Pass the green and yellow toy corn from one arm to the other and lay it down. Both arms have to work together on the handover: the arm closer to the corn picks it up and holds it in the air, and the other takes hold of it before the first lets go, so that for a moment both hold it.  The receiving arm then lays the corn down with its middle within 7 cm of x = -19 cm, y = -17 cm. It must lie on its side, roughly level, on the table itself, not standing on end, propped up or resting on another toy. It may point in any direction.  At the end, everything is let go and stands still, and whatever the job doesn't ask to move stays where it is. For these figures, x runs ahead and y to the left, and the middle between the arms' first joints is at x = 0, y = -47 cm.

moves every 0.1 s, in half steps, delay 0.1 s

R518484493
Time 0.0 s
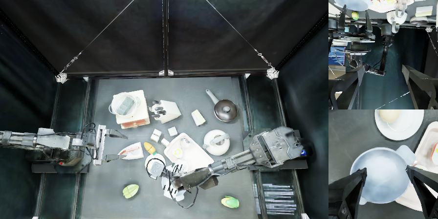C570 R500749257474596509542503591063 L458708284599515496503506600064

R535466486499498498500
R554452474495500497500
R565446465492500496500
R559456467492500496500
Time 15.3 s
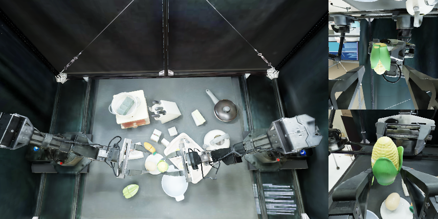C570 R489717266402502483483500598041 L480713269598504483517501599064

L503486495
L503486495
L502486496
L502486496
L502488496
L502488496
L502488496
L502488496
L502488496
L501490494
L502488496
L502490496
L501490494
L502488496
L502490496
L522486489
L543482486
L543484483
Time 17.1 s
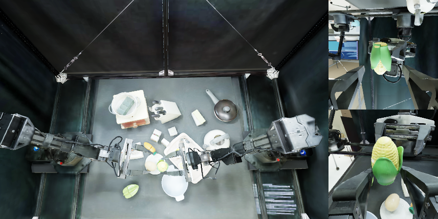C570 R489717266401501483483500599041 L483712268599503483517501599064

L540486485
L534488488
L530490489
L524490488
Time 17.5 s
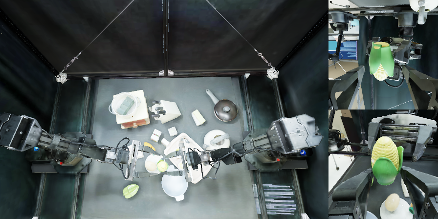C570 R489717266401501483483500599041 L489711267599503483517501599064

L518488490
L515488490
L516490492
L516490492
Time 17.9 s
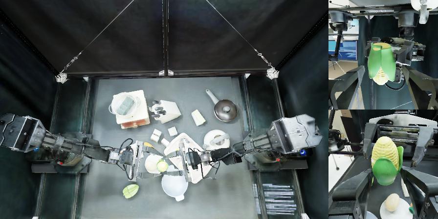C570 R489717266401501483483500599041 L493711266599503483517501599064

L516488492
L511490494500502497460
L505492493502502499460
L503490495500502497473
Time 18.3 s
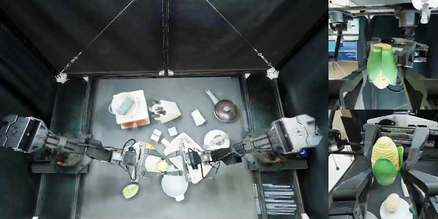C570 R489717266401501483483500599041 L495711265598503483517501599045

L503492497500500497484
L503490497500500497484
L503490497500500497484
L503490497
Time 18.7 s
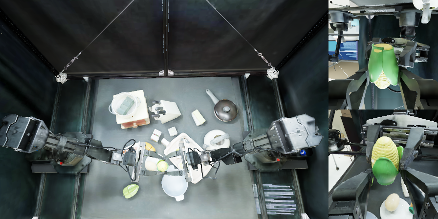C570 R489717266401502483483500599041 L495711265598503483517501598039

L503490497
L503490497
L503490497
L503490497
L502490499
L502490499
L502490499
L502490499
L502490499
L503490500
L502490499
L502490499
R500500500500500500522 L503490497
R500502500500500500522 L502490499
R500500500500500500517 L502492499
L499494498
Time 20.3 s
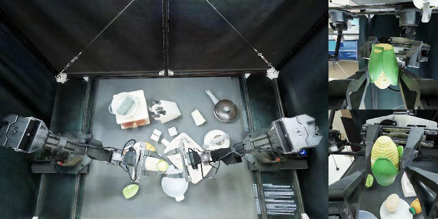C570 R489717266401501483483500599061 L495711265598503483517501598039

L499494498
L499494498
L500494500
R515502503 L472494500501502502490
R529500504 L444496502502504506490
R548502508 L423502501504504520490
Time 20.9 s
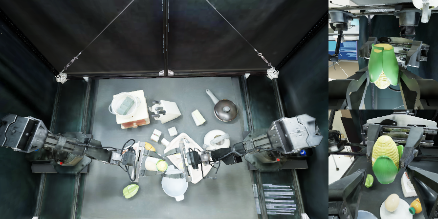C570 R490716266401501483483500599062 L493710265598504483517501598039

R560504510 L417508493507506533490
R557506510 L416514486509508542490
R550506508 L418520482510510544490
R532506505 L420524478510512544490
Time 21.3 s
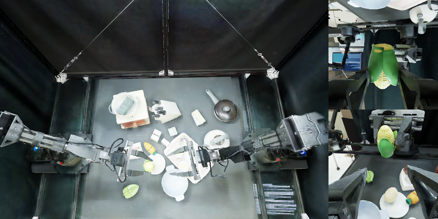C570 R498716268401500483483500599062 L480711264595523480521500598039

R517510502 L420526475510514544490
R510510500 L428522469505518540490
R507508499 L451514478506508529490
R507510499 L451514478512508527490
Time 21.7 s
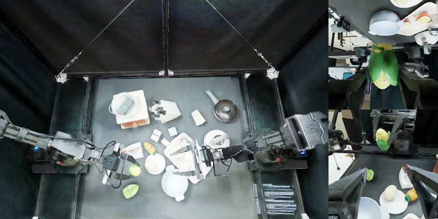C570 R500715268401500483483500599062 L467715260584547473529503596039

R506508501 L443518474520514530490
R507508499 L435522471522520533490
R507510499 L436524470519520536490
R506510501 L437528467516520536490
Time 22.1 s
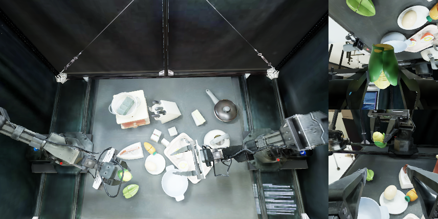C570 R501715268401500483483500599062 L456719256570565472537501593039

R507510499 L438532465518520534490
R507510499 L441534466519522536490
R507510499 L444540466521522535490
R507510499 L445542468521522535490
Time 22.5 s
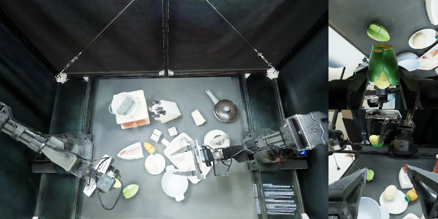C570 R501715268401500483483500599062 L445725250550582472548501588039

R506510501 L448546468522522533490
R504506499 L451548468524522532490
R502504499 L453552471524522532490
R502506499 L455556470527520532490
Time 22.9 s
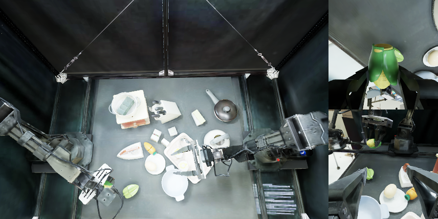C570 R501716268401501483483500599062 L436734245528593479559501581039

R502504499 L460560473527518532490
R502506499 L461562475528518531490
R502506499 L466568481524516527490
R502506499 L470570483522514521490
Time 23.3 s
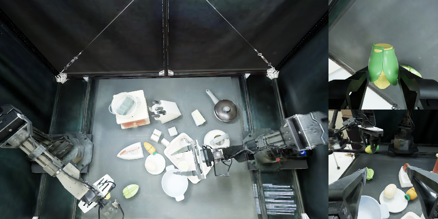C570 R501716268401501483483500599062 L429745240507599492568501573039

R503506500 L479560487515512516490
R502506499 L485552489509508508490
R501504502 L491544492503504503490
R502504499 L493538495
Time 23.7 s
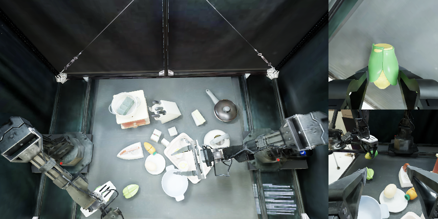C570 R501716268401501483483500599062 L425755238499600500572501569039

R502504499 L490534500501502502490
R502504499 L490526503
R500504500 L489522506
R501504502 L489522506
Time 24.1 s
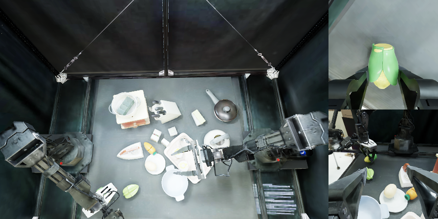C570 R501716268401501483483500599062 L426760237499600500573501568039

R502504499 L489522506
R502504499 L489520506
R500504500 L489520506
R500504500 L491518508
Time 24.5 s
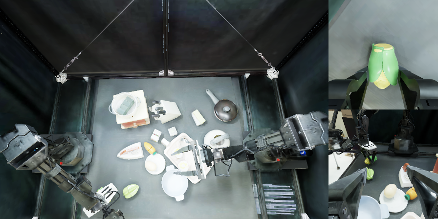C570 R501716268401501483483500599062 L425763237499600500573501568039

R501504502 L492514506
R500504500 L491514508
R502504499 L491514508
R502504499 L491512508
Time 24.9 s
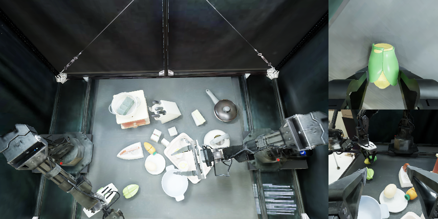C570 R501716268401501483483500599062 L425763236499600499573501568039

R502504499 L491512508
R501504502 L491512508
R501504502 L489512509
R502504499 L491512508
R502504499 L491512508
R502504499 L491512508
R500504500 L491512508
R500504500 L491512508
R500504500 L491512508
R502504499 L491512508
R502504499 L489512509504502502525
R502504499 L489512509504502502525
R501504502 L491508508504500502518
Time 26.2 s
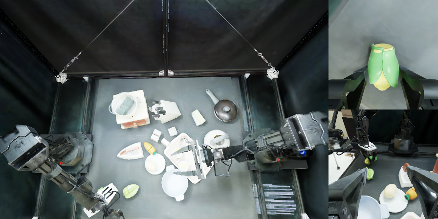C570 R501716268401501483483500599062 L425764236499600500573501568053

R501504502 L491506508
R502504499 L491504508
L492502506
R501504502 L494500508
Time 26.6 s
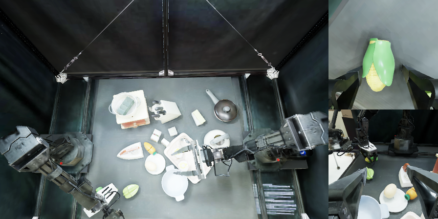C570 R501716268401501483483500599062 L425765237499600501573501568063

R502504499 L494476505
L497450503
R502504499 L500418500
L499398498
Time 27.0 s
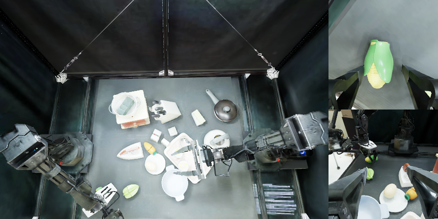C570 R501716268401501483483500599062 L425760237497600502573500568063

R500504500 L495402504
L489412509
L491444508
L494470502
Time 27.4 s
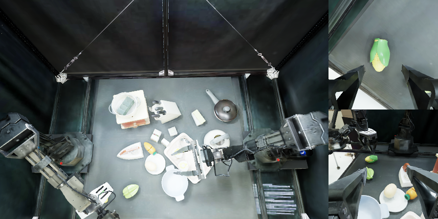C570 R501716268401501483483500599062 L424746238498600502573500568063

L497488500
L499492498
L499492498
L499492498
R502504499 L499492498
L499492498
L499492498
L499492498
L499492498
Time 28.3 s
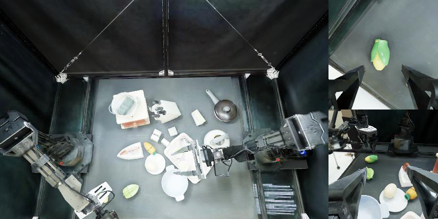C570 R501716268401501483483500599062 L424744238498600502573500568063

L500494500
hold
hold
hold
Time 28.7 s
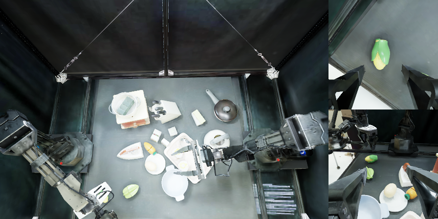C570 R501716268401501483483500599062 L424743238498600502574500568063

hold
hold
hold
hold
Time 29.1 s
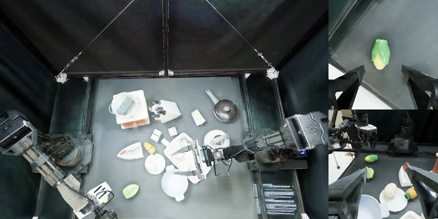C570 R501716268401501483483500599062 L424743238498600502574500568063

hold
hold
hold
hold
